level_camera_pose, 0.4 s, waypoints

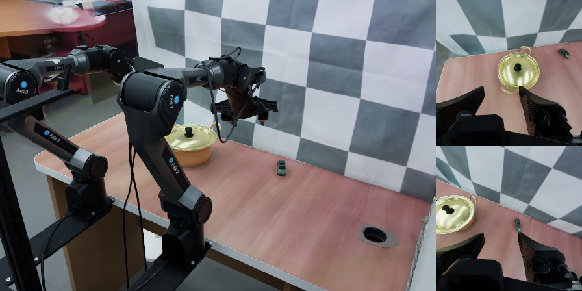R 82 468 988, 23 78 59, 97 -13 -20, 66. L -182 480 1089, 34 80 49, 78 5 -63, 68. Camera 666, 0 48 88, 100 -1 0
R520617497523578559597487480066 L454620522534580549578505437068

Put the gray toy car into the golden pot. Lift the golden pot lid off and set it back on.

R532626505517588544598489483066 L463622526529589535571505429063
